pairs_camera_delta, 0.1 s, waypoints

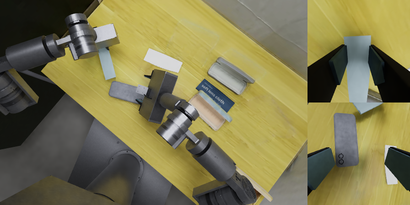R -32 -46 719, -40 -24 88, 33 -94 -10, 82. L -199 -211 774, -4 -5 100, 96 -28 2, 33. Camera 812, 0 -8 -100

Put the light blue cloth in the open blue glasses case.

R: position x=+38 y=-4 z=-24 rotation rx=-10.6 ry=+1.3 rz=+1.8 grip=+1 | L: position x=+1 y=-1 z=+0 grip=-5
